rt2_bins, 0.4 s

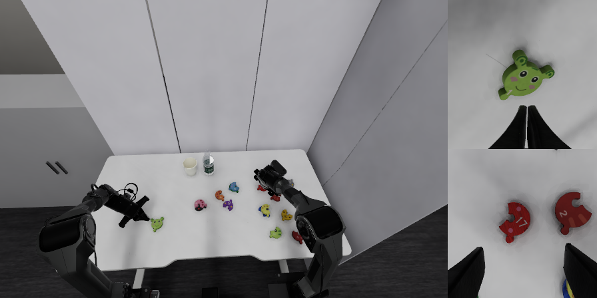R 414 -252 111, 41 -22 -88, -78 -59 -21, 65. L 291 290 71, -3 -47 -88, 68 -66 33, 0. Camera -81 -15 880, 69 -4 -72, -5 -100 1

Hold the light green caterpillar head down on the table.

0 126 115 105 115 134 88 92 128 128 128 128 128 128 255
